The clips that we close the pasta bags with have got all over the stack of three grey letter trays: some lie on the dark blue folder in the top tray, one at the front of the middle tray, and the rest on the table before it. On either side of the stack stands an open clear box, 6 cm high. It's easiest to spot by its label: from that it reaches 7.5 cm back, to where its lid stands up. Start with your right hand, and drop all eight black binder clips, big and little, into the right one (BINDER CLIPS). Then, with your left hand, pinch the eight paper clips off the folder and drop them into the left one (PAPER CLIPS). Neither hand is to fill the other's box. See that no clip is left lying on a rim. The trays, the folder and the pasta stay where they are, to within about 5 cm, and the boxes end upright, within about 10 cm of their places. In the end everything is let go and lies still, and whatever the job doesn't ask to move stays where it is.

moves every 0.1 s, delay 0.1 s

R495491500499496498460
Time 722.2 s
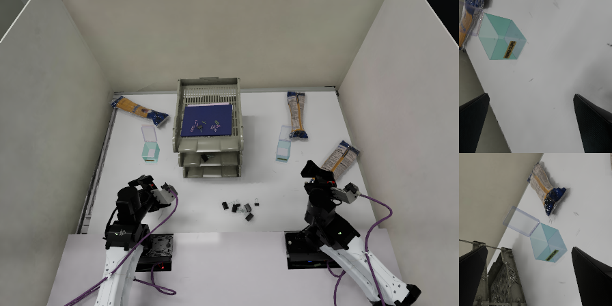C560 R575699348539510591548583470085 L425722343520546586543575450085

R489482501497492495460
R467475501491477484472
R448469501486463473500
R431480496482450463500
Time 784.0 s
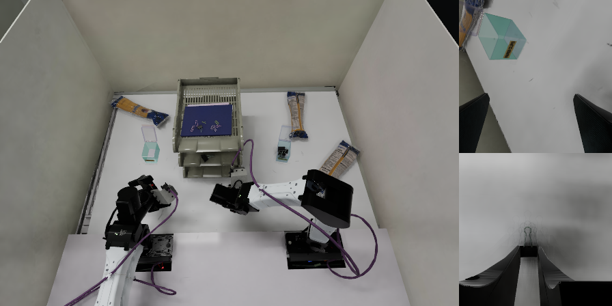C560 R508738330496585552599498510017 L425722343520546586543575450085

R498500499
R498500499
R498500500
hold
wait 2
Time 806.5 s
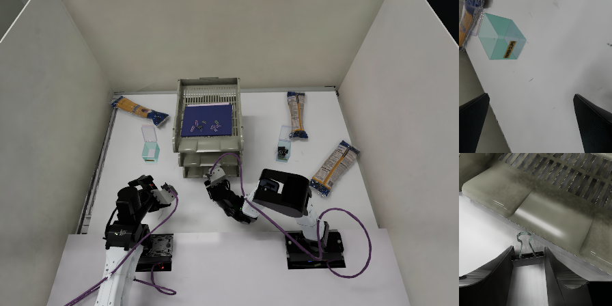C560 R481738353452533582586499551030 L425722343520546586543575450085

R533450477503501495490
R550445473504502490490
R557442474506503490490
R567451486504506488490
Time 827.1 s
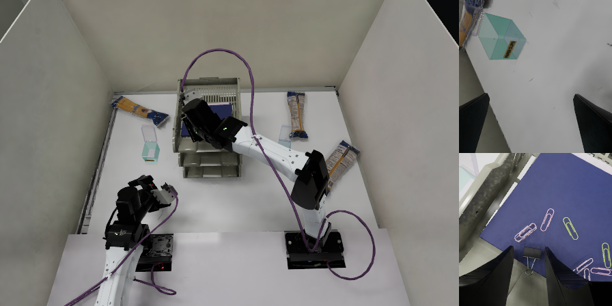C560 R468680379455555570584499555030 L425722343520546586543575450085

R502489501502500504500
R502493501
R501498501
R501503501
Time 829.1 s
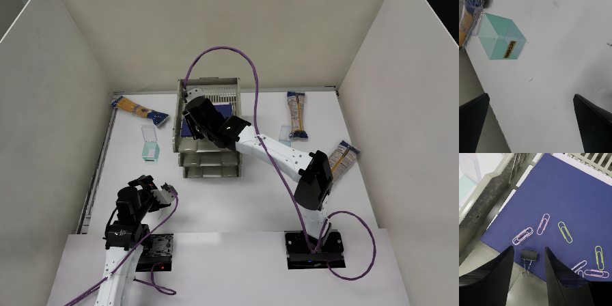C560 R469678380453552571584501555030 L425722343520546586543575450085

R499517500498500497500
R498511501
R498511501
R498511501
R498511501
R498510501
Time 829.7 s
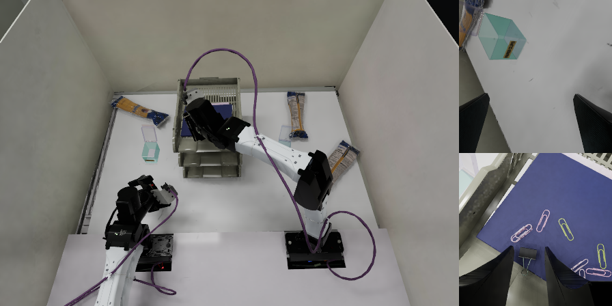C560 R470680380454554570584500555030 L425722343520546586543575450085

R498509501
R498505500
hold
hold
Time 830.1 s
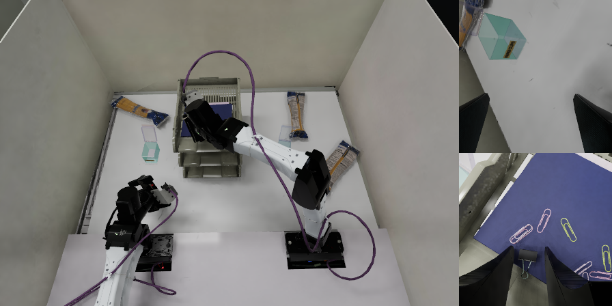C560 R469682380454555570584500555030 L425722343520546586543575450085

hold
R501500501501500500495
R501500500500500500495
R501500500500500500490
R501500499500500499490
R501500499500499499490
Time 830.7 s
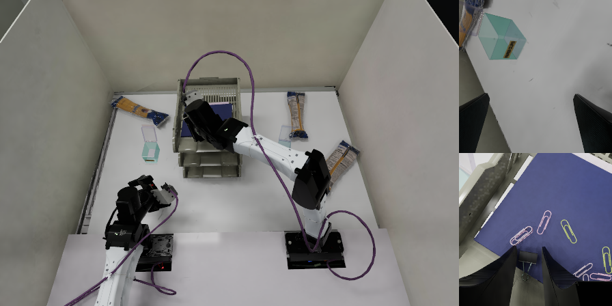C560 R469682380454554570584500555022 L425722343520546586543575450085

R501500499500499499490
R502500499500500499491
R501500499500500499495
R501500499500500499495
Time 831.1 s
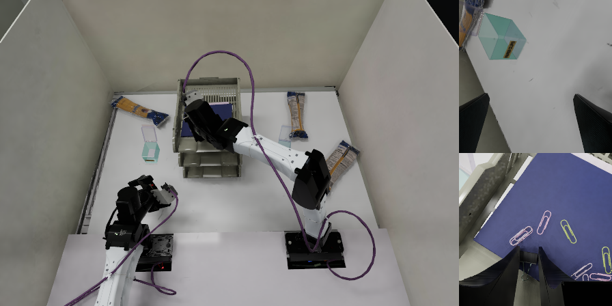C560 R469682380454554570584500555018 L425722343520546586543575450085

R502500500500500499495
R502500500500500499505
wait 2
R501496499500500500500
R501492499501500501500
R501484499502500503500
R501476500503500504500
R507467502504501506500
R512458503504502508500
R534446508505507510500
R554434514506512513500
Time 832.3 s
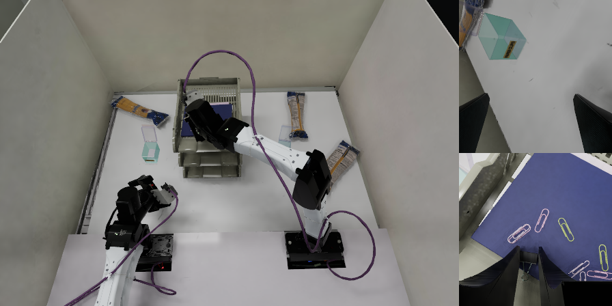C560 R472681381455555571584499554018 L425722343520546586543575450085

R575435517507517515500
R587444517506520515500
R591469515503522512500
R588488515502523510500
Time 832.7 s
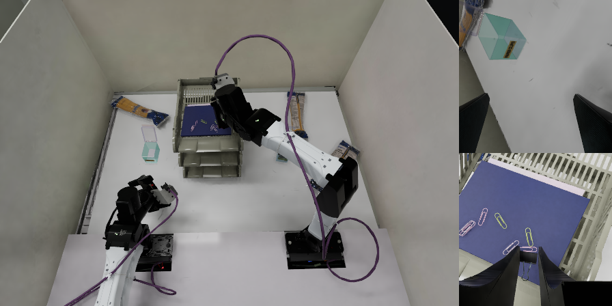C560 R498666386464548580592505538018 L425722343520546586543575450085

R582513514499523507500
R576527514499522506500
R567536513499521505500
R562541513500520504500
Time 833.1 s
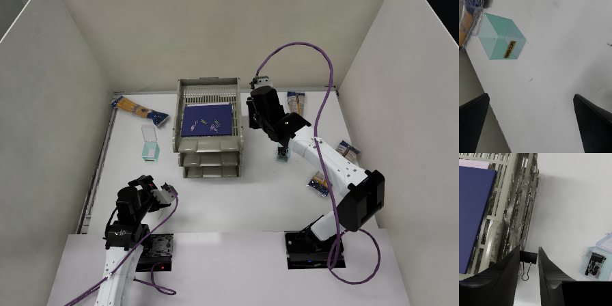C560 R526680388484555582599504516018 L425722343520546586543575450085

R555544511500519504500
R552546510500518503500
R546547508500517502500
R542546507500516502500
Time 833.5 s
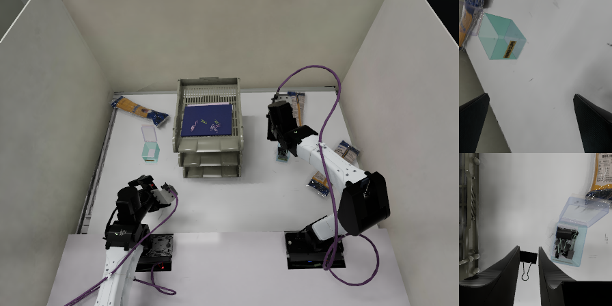C560 R543699387499564577600501500018 L425722343520546586543575450085

R530537509501513502500
R522532511501511501500
R511521514502508501500
R506515513502506501500
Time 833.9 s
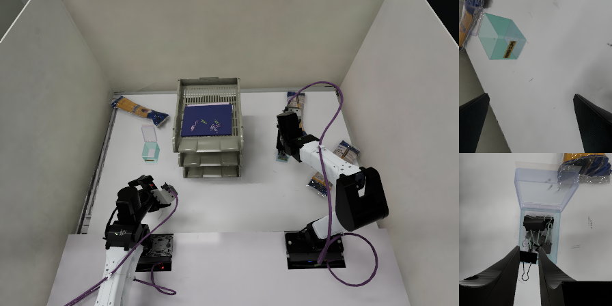C560 R555716386510570571599497488018 L425722343520546586543575450085

R502506513504505502500
R502502513504505502500
R501499511505504502500
R501498510505504502500
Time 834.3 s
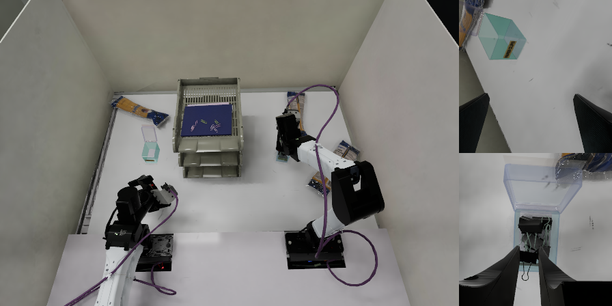C560 R555719387511571569599497488018 L425722343520546586543575450085

R500495510505504502500
R500495509505504502500
R501495509505504502500
R500495509505504502500
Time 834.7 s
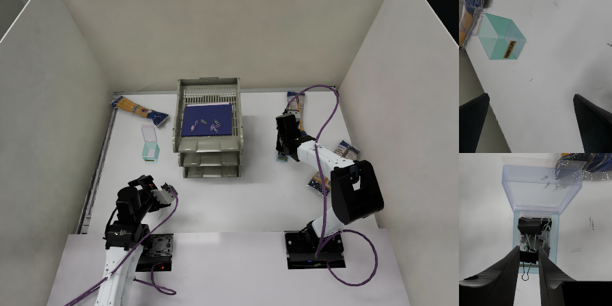C560 R555719387511571570599497487018 L425722343520546586543575450085

R500496508504503502500
R501498505502502501500
R500498503
R500498502
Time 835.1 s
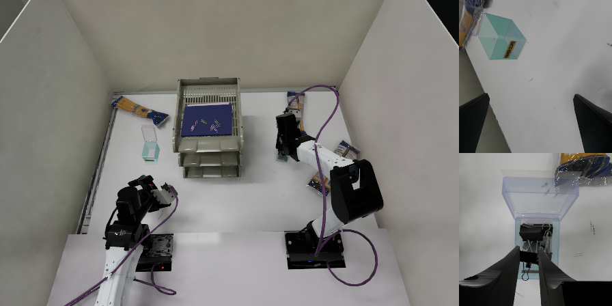C560 R555719389512569572599499485018 L425722343520546586543575450085

R500498501
R499498501
R499498501
R499498501
R499498501
R499498501
R500498501
R499498501
R499498501
R500498501501500500514 L500489500498498498460
R500498501501500500511 L499479499496497497460
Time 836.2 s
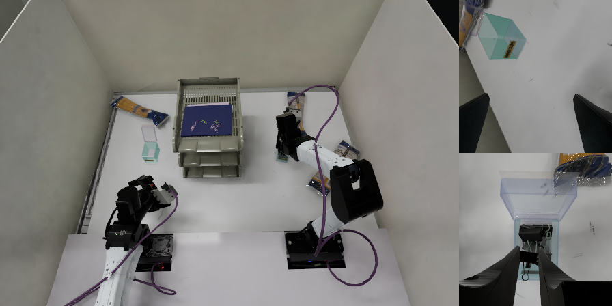C560 R555719389512569572599499484019 L425722343520546586543575450073

R499492493501500501509 L500453503492493492460
R498484485 L501432508491489488475
R498477465499501500500 L505419518489485483480
R498471447497502499500 L508418524489483480492
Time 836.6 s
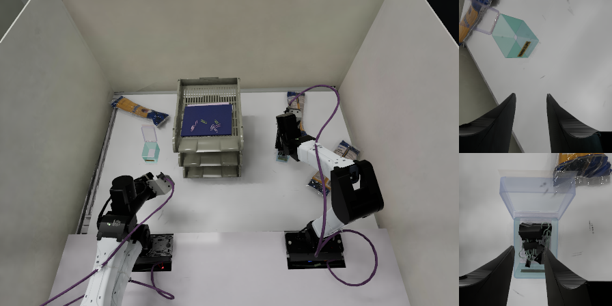C560 R555717388513569572599499484029 L425707345519551584551568447027

R498475445498501499500 L513424529488480477500
R501488449497500499500 L517429532487478476500
R506505461496501498500 L525438537486476474500
R507514469495500497500 L530443541485474473500
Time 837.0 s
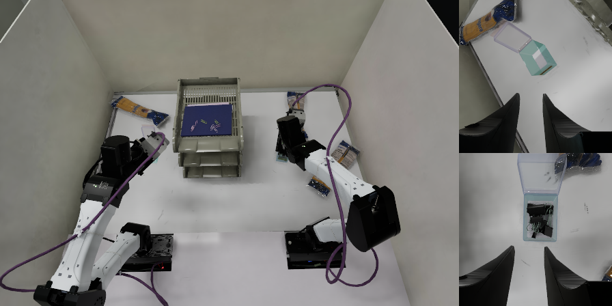C560 R553705376511565575599502485029 L433676359519555581573547451022

R505515478495500498500 L539456545483471472500
R504512484496500498500 L545466546482468472500
R503510488497500499500 L554485544481466473500
R503509488 L558498542480463474500
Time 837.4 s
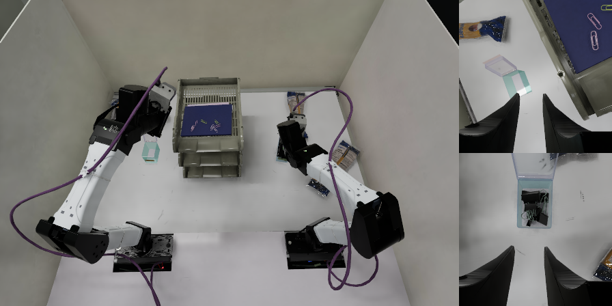C560 R554706373511567574599500485029 L447663376517562576590522462022

R502509489 L553517532480464480500
R502509489 L546529524481465484500
R502508490 L527532509484472491500
R501505494 L513527501488478496500
